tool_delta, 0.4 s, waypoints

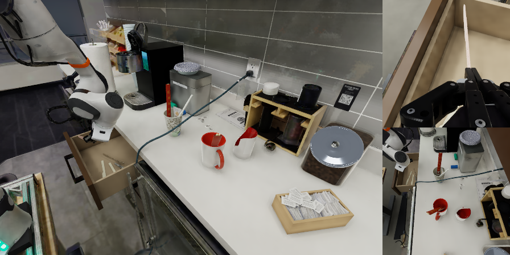R -472 554 720, -57 76 30, 51 5 86, 2. Camera 722, 0 55 83, 100 -1 0

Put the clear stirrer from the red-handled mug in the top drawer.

R437500587497500495498
